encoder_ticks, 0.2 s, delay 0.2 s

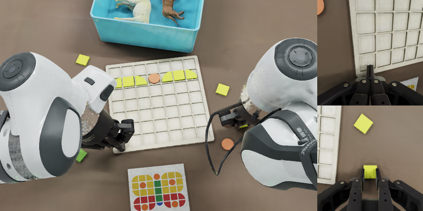R joints 6 -1 25 -150 -6 159 20, 404 -150 17, 18 6 -98, 33 -94 0, 23. L joints -20 -8 -28 -156 -52 160 -7, 330 104 19, 7 -36 -93, 16 -92 37, 0. Camera -2 1 860, 46 3 -89, 7 -100 0
2119,2034,2335,344,1981,3854,2275,23,1818,1955,1727,270,1451,3873,1970,0

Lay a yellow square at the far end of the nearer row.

2130,2101,2338,534,2040,3651,2270,0,1808,1970,1725,267,1419,3890,1988,0
